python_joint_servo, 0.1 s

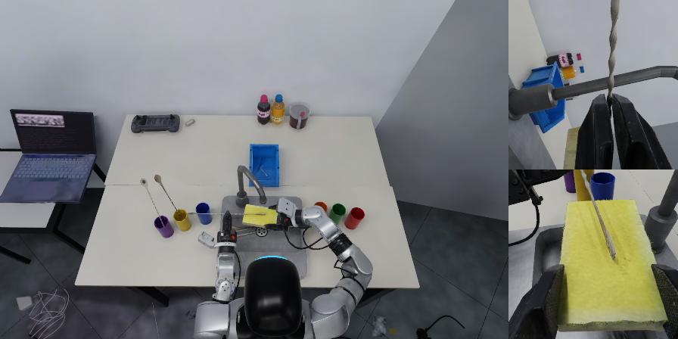R joints -56 -48 41 6 46 23 48, 331 -6 139, 16 89 -42, 98 -18 -1, 58. L joints 0 2 -12 -30 -76 -10 14, 328 128 171, 99 2 14, -14 -16 98, 5. Camera -86 32 1086, 54 1 -84, 0 -100 -1
right.servo_j([-0.985, -0.840, 0.711, 0.110, 0.806, 0.406, 0.839])
right.gripper.move(0.058)
left.servo_j([-0.001, 0.039, -0.211, -0.516, -1.335, -0.169, 0.252])
left.gripper.move(0.005)

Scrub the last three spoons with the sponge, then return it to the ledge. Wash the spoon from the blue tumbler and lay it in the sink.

right.servo_j([-0.942, -0.919, 0.675, 0.168, 0.809, 0.315, 0.953])
right.gripper.move(0.035)
left.servo_j([-0.001, 0.042, -0.204, -0.513, -1.340, -0.170, 0.255])
left.gripper.move(0.000)
